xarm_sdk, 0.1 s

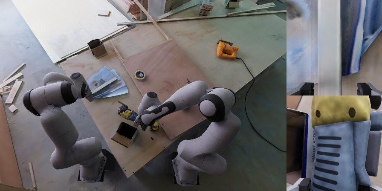R 269 14 101, -32 28 -91, 83 -38 -41, 52. L 492 459 47, -2 -1 -100, -76 -64 2, 54. Camera -93 -6 1224, 45 0 -89, 3 -100 2
right.set_servo_cartesian([268.9, 14.2, 101.2, -155.9, -6.3, 62.4])
right.set_gripper_position(566)
left.set_servo_cartesian([492.3, 458.9, 47.2, 178.9, 0.3, -49.9])
left.set_gripper_position(587)

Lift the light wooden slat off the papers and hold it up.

right.set_servo_cartesian([291.6, -9.7, 147.4, -158.9, -7.0, 57.8])
right.set_gripper_position(116)
left.set_servo_cartesian([503.8, 458.8, 25.4, 179.6, 0.0, -49.5])
left.set_gripper_position(606)
